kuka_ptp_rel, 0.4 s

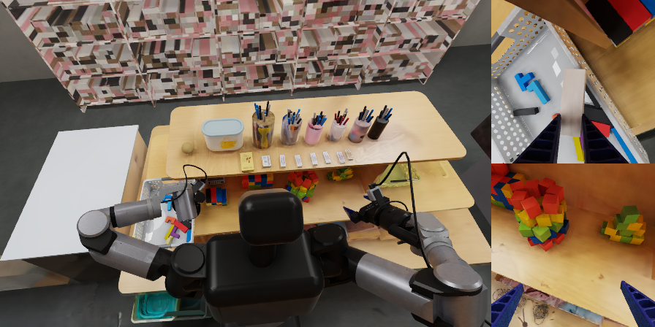R joints 112 -63 -77 -131 -3 -33 -9, 240 -419 204, 75 30 -59, 37 -93 0, 103. L joints 93 127 105 -144 70 81 49, 335 276 131, 43 15 -89, -55 -74 -39, 24. Camera -180 44 1151, 57 -4 -82, -10 -100 -2

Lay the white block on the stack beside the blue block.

L: PTP_REL {A1 -10.58, A2 15.22, A3 -6.95, A4 2.34, A5 3.29, A6 7.67, A7 -23.69}
L: GRIP(0.0)
